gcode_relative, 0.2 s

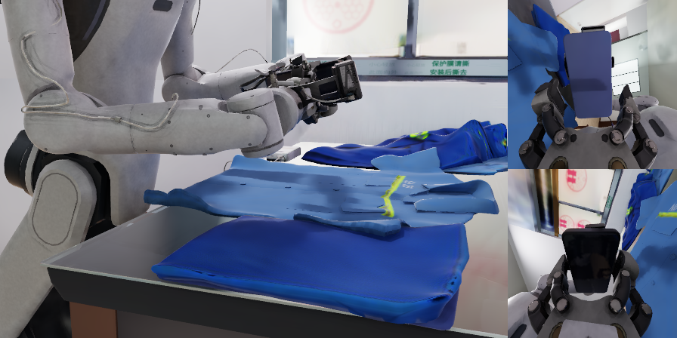R 414 88 247, 22 95 23, 23 18 -96, 85. L 374 121 246, 37 -93 -6, -28 -18 94, 99. Camera 668 -966 279, -35 92 -18, 94 35 0

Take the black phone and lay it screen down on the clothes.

T1 G91 G1 X0.0 Y0.0 Z0.0 A0.0 B0.0 C0.0 S44.6
T2 G91 G1 X-1.8 Y-11.6 Z-3.9 A0.0 B0.0 C0.0 S99.7
